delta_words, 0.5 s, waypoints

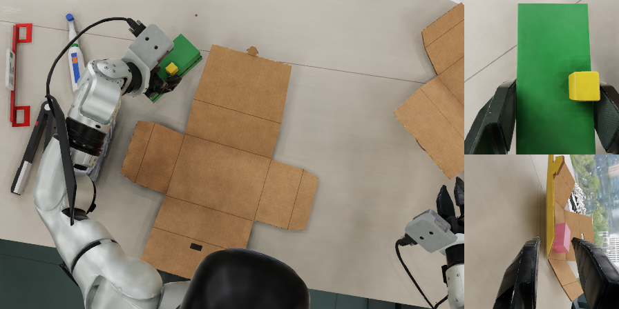R 345 831 130, 8 35 93, 41 -86 30, 28. L -113 873 348, 47 76 45, 70 -1 -71, 52. Camera 922, 0 98 22, 100 0 0

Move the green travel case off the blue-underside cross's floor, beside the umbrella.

R right 0 tipaway 0 open 1 L down 8 tipaway 0 close 41
